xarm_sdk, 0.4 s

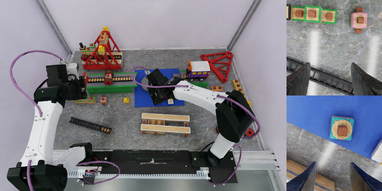R 291 -46 84, 41 21 -89, 44 -90 0, 38. L 267 330 201, 64 4 -77, 6 -100 0, 45. Camera -110 4 850, 49 3 -87, 1 -100 -3
right.set_servo_cartesian([291.0, -45.5, 84.2, -179.7, -27.5, 26.1])
right.set_gripper_position(370)
left.set_servo_cartesian([267.3, 329.6, 201.2, -179.7, -39.9, 3.5])
left.set_gripper_position(440)

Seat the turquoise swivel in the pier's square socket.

right.set_servo_cartesian([310.0, -49.6, 81.2, -179.8, -30.2, 21.2])
right.set_gripper_position(364)
left.set_servo_cartesian([267.4, 329.6, 201.1, -179.7, -39.9, 3.5])
left.set_gripper_position(446)
